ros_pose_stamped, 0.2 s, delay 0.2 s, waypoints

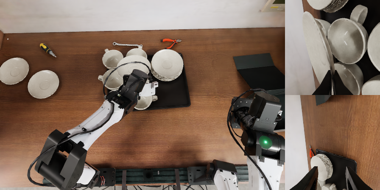R 243 -306 242, 65 -15 -74, -75 1 -66, 37. L 389 68 148, 72 -3 -70, -70 0 -72, 3. Camera 31 24 920, 35 1 -94, -2 -100 -1
right_pose: {position: {x: 0.2433, y: -0.3058, z: 0.2423}, orientation: {x: -0.636, y: 0.683, z: -0.297, w: 0.203}}
right_gripper: {position: 0.0365}
left_pose: {position: {x: 0.3887, y: 0.0682, z: 0.1478}, orientation: {x: -0.646, y: 0.657, z: -0.284, w: 0.265}}
left_gripper: {position: 0.0035}

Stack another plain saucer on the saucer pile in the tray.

right_pose: {position: {x: 0.2436, y: -0.3053, z: 0.2421}, orientation: {x: -0.632, y: 0.687, z: -0.296, w: 0.203}}
right_gripper: {position: 0.0357}
left_pose: {position: {x: 0.4425, y: -0.0520, z: 0.1782}, orientation: {x: -0.533, y: 0.743, z: -0.333, w: 0.229}}
left_gripper: {position: 0.0000}
